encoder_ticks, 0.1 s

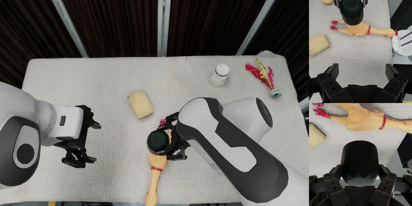R joints 21 -5 2 -146 61 134 13, 389 29 191, -9 64 -76, -99 -15 -1, 66. L joints -5 -38 11 -160 -19 122 54, 338 212 261, 4 -38 -92, -100 -10 -1, 85. Camera 216 24 886, 39 6 -92, 14 -99 0
2291,1994,2067,390,2739,3573,2192,66,1997,1621,2175,232,1836,3436,2661,85

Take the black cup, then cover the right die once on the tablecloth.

2322,1984,2104,391,2767,3607,2247,26,1959,1659,2224,208,1750,3484,2731,85
